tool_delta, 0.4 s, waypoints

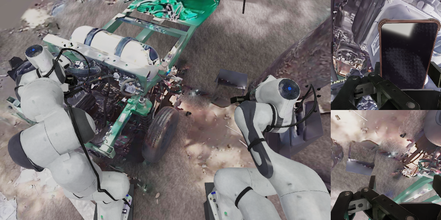R 373 762 552, -1 87 49, -100 1 -5, 88. L -546 852 717, -7 96 26, -100 -5 -8, 75. Camera 1528, 0 84 55, 100 -1 0

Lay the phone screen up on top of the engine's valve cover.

R500500500500500500501 L501502501500500500513
